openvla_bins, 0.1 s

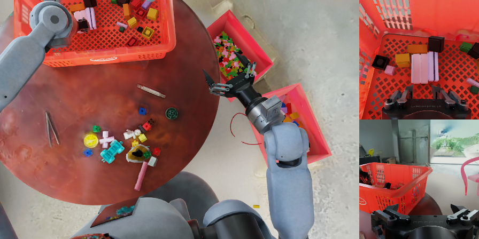R 109 -169 856, -50 -76 42, 86 -50 12, 103. L -330 -303 1009, -7 -23 97, 98 -18 3, 37. Camera 1561, 0 -18 -98

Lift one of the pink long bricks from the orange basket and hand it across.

128 127 127 129 127 128 255 129 129 132 128 127 126 89
